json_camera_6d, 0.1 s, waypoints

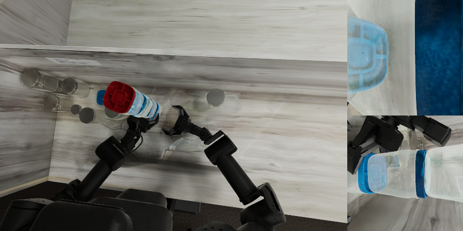R -40 5 823, -83 -38 40, 42 -91 1, 106. L -120 -30 888, 42 -75 51, 90 41 -14, 92. Camera 949, -12 -7 -99
{"right": {"position": [-0.040, 0.005, 0.823], "rotation": [-0.360, -0.180, -0.916, 0.419, -0.908, 0.014], "gripper": 0.106}, "left": {"position": [-0.120, -0.030, 0.888], "rotation": [0.107, -0.520, -0.848, 0.901, 0.411, -0.139], "gripper": 0.092}}

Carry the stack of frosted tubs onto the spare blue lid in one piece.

{"right": {"position": [-0.040, 0.005, 0.822], "rotation": [-0.362, -0.184, -0.914, 0.422, -0.906, 0.015], "gripper": 0.106}, "left": {"position": [-0.120, -0.030, 0.888], "rotation": [0.116, -0.531, -0.839, 0.901, 0.411, -0.136], "gripper": 0.057}}
